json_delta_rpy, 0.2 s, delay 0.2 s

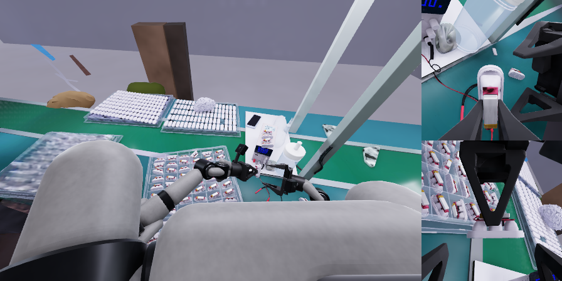R 375 -186 162, 47 85 -22, 68 -20 71, 77. L 393 -137 159, 16 -90 -40, -71 -39 59, 13. Base. Camera 60 62 705, 69 -1 -72, -2 -100 0

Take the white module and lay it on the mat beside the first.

{"right": {"position": {"x": 0.9, "y": -0.4, "z": 0.3}, "rotation": {"roll": 0.1, "pitch": 0.0, "yaw": -0.2}, "grip": 0.87}, "left": {"position": {"x": 0.0, "y": -0.3, "z": 0.9}, "grip": 0.00}}
